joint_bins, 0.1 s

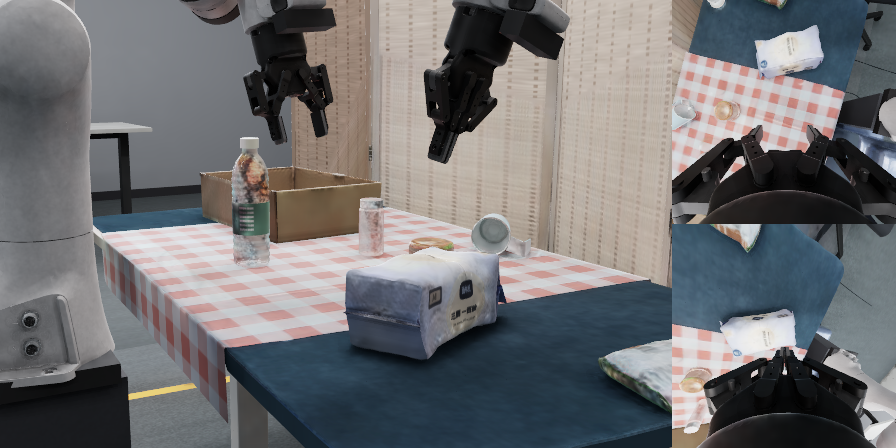R joints -2 1 -17 -123 0 106 9, 431 -394 243, -31 10 -95, -91 -32 26, 1. L joints -12 -9 -32 -140 -15 148 -2, 377 -122 244, 15 -23 -96, -96 -26 -8, 69. Camera -100 -1127 319, 46 87 -19, 88 -47 0

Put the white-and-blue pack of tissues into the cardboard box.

125 140 129 138 129 124 119 0 122 143 131 135 147 138 106 208
